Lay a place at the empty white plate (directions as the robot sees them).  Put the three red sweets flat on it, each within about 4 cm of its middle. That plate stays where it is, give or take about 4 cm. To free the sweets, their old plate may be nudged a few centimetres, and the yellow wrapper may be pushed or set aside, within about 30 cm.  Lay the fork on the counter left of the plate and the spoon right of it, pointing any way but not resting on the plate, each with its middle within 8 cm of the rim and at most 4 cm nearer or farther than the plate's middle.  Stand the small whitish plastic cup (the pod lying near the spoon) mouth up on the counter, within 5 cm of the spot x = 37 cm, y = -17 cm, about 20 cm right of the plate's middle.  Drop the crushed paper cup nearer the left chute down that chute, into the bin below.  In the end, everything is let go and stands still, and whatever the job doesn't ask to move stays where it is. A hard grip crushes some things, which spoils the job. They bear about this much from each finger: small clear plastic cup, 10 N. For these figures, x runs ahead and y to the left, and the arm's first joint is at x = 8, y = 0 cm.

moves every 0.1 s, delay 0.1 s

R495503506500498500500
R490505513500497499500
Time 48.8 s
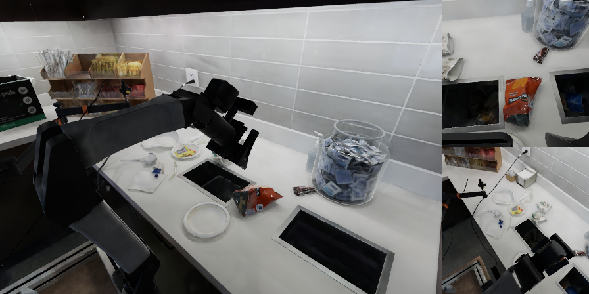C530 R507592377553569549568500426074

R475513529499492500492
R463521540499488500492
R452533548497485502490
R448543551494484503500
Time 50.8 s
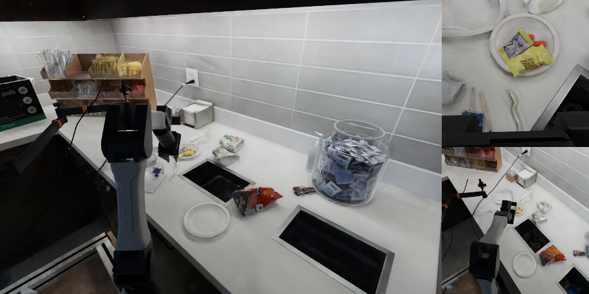C530 R446631438506580559600498493030

R498516499496498500500
R498516499496498501500
R498515499496498501500
R499511499497499501500
R500505499
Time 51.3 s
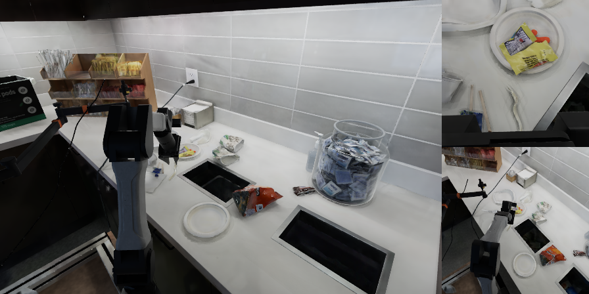C530 R446634438505582557600498495030

hold
R500498500
R500498500
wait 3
R500501501501498499500
R500503504501496499500
R500505506502494499500
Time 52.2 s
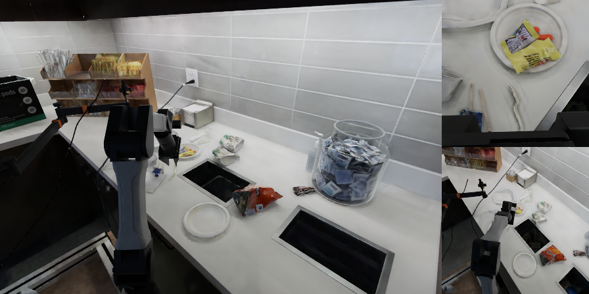C530 R445635438504582556600498496030

R500507508502492500500
R500508507502493500500
R501511506501495500493
R504512505500496500494
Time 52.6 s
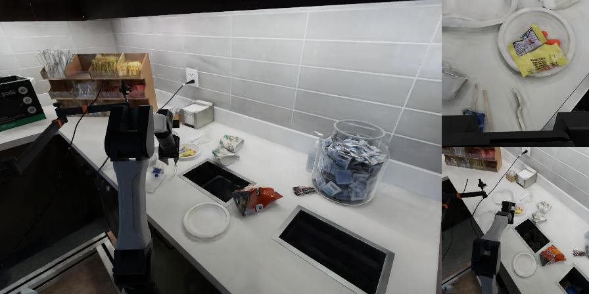C530 R445635439500581558600498503028

R504514505500496500500
R505515504500496500500
R505514505500496499500
R504512504500497499500
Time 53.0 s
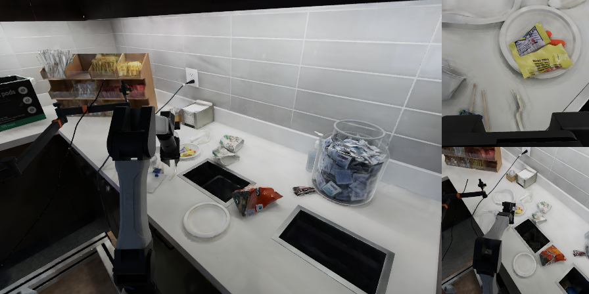C530 R446638440497581558600498507025

R503513502
R503514501499498500500
R503515500498499500500
R503516499
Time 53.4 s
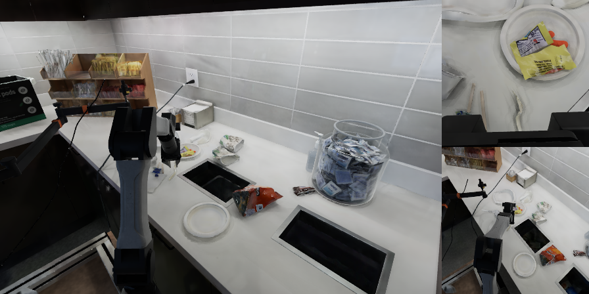C530 R446640441497581558600498509025

R503517498
R503516498497500500500
R503514498
R503516497497500500500
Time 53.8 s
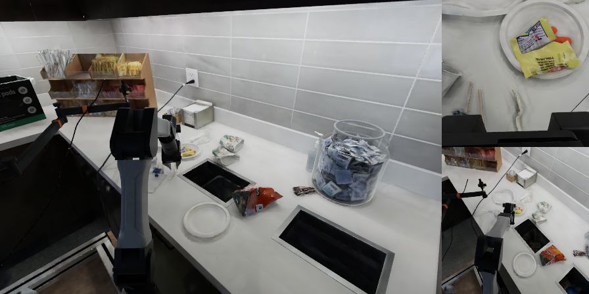C530 R446642441496582557599498510025

R503517497497500500500
R503516497497500500500
R503516497497501500500
R503516497497501500500
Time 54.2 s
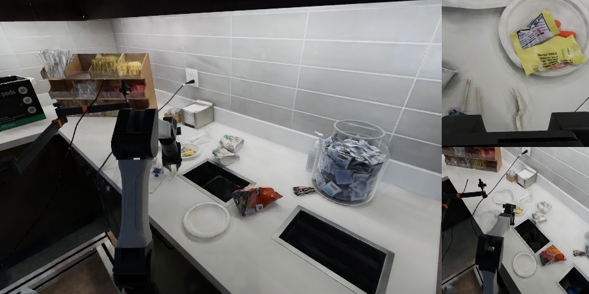C530 R446644440496584555599498510025

R500500500500500500500
hold
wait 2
R500501500500500500475
R500501500500500500475
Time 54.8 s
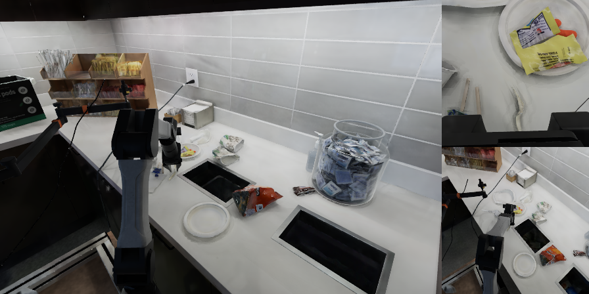C530 R446645440496584555599498510018

R500501500500500500488
hold
hold
hold
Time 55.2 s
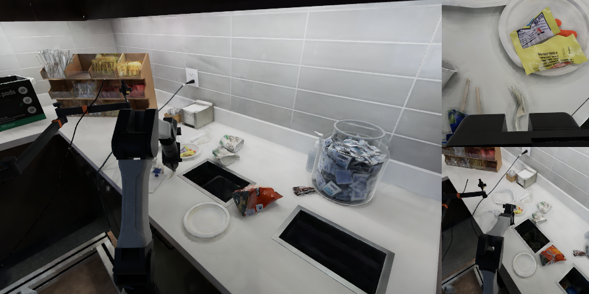C530 R446645440496584555599498510002

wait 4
R500487502503500500498
R500474503506500500498
R501458505510501500498
R501443506514501500498
R505433502517506501498
R508431496518510501498
R518448477514521503498
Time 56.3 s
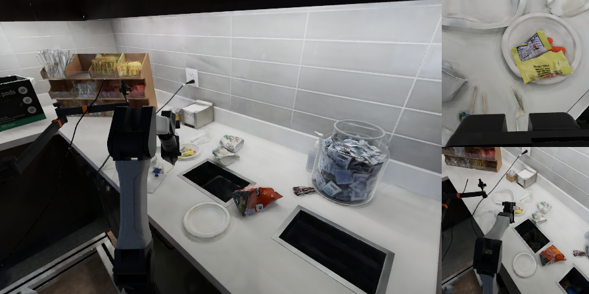C530 R446634442496578562600498509002

R526469460510530504498
R536490442505539506498
R541500433503544506498
R543501430503546506498
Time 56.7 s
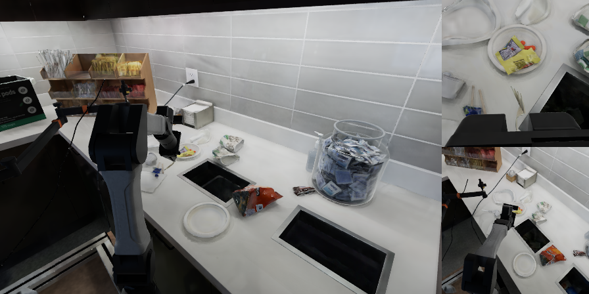C530 R450627429508573567599502486002

R543499430504548506498
R538506433502542504498
R532518434498536503498
R520532439492525502498
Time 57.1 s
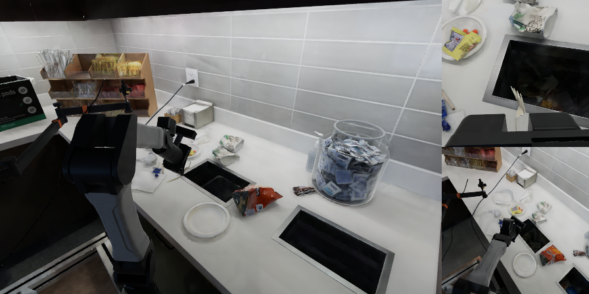C530 R460629410530574560585507448002

R511541444488517501498
R505536453487510501498
R503529460489507500498
R503519468492505500498
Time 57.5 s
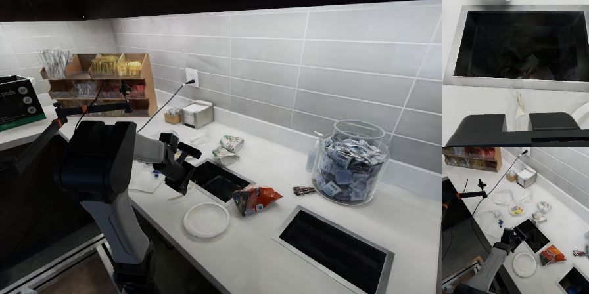C530 R462640396536580547577502437002

R503516471493505499498
R503511477495505499498
R503506482496504499498
R504503485497504498520
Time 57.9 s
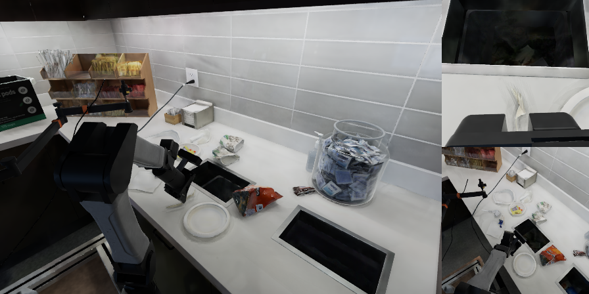C530 R462644392536583543577500436002

R504502486497504498520
R504502486497504498518
R503502486497504499500
R502503486497503499500
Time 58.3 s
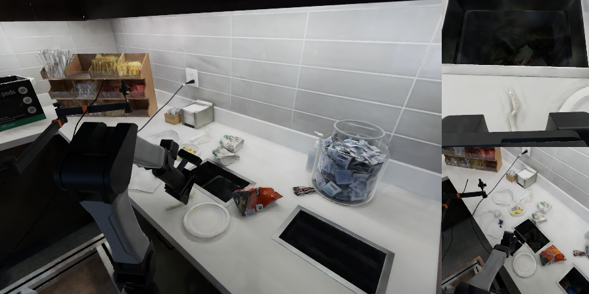C530 R462644391537583542576499435022

R502502488498502499500
R501500493
R501499497
hold
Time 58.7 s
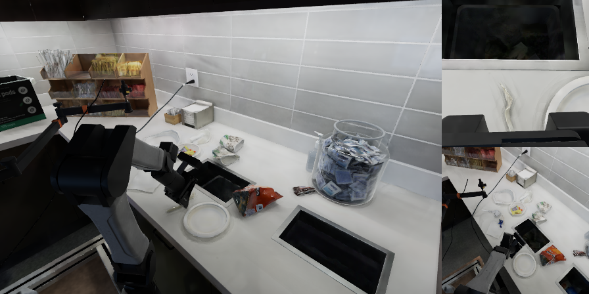C530 R463644388539583539574497433022

hold
hold
R503492505503499500500
R506484510505499500500
R512471518510499499500
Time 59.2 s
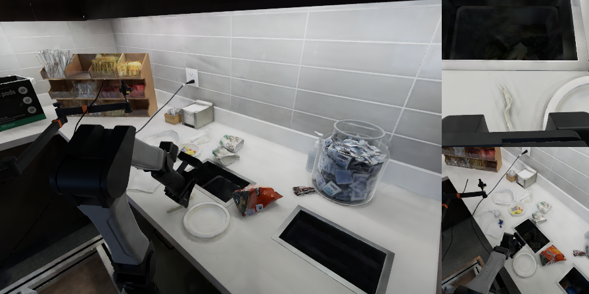C530 R463644388539583540574497433022

R516461527513498499500
R512456537516498498500
R506455544518497498500
R485464549518496497506
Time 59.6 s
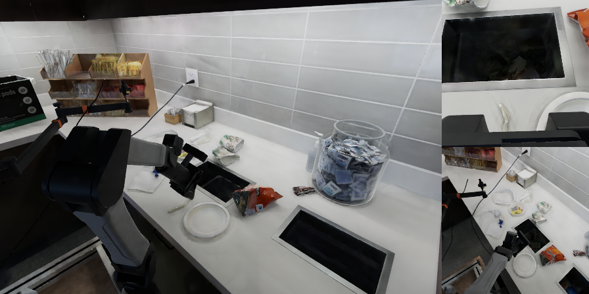C530 R468636392543578546571502430022

R469471555519496496506
R451475565521495495511
R444478572522496495506
R442481573522497495511
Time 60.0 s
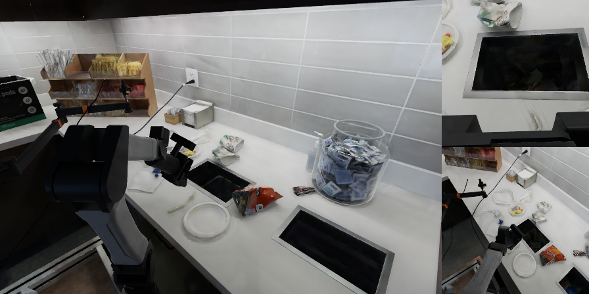C530 R458631404542570558576507436032

R442481573523498496506
R441479573524499496511
R440478574524499496506
R438478573524499497511
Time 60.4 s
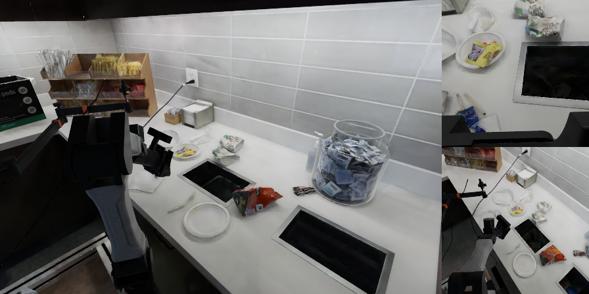C530 R439630421541558570581511443045

R437478571524498497506
R437481568523498497511
R437484565521497497506
R448497553515497497507
